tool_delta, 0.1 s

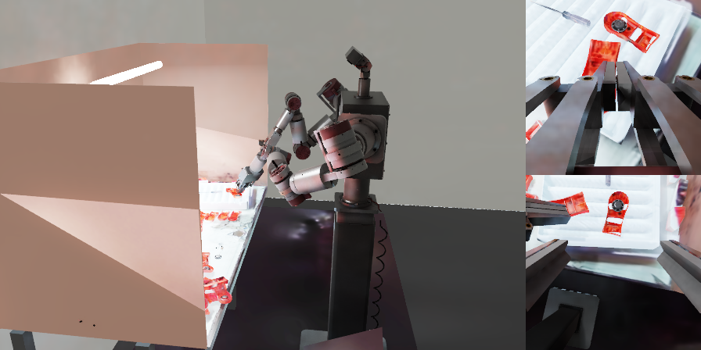R -34 712 2064, -50 86 -1, -4 -1 100, 82. L -105 791 1966, -34 72 61, 87 0 49, 1. Camera 863, 0 34 94, 100 0 0

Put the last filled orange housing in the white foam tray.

R500500500500500500501 L492500512500500500499
